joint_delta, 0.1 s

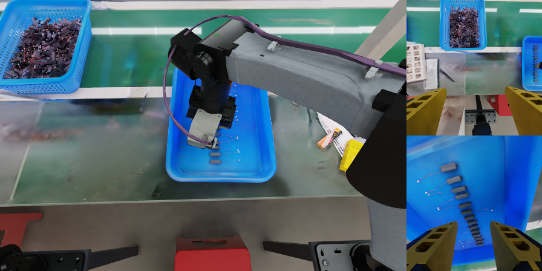R joints 45 130 112 -69 0 -118, 321 -29 66, 4 4 -100, 29 95 5, 51. L joints 13 76 98 -83 7 10, 274 392 317, 50 -1 -87, 1 -100 2, 93. Camera 62 0 547, 41 -2 -91, -3 -100 1

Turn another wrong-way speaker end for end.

R483531504488506498501
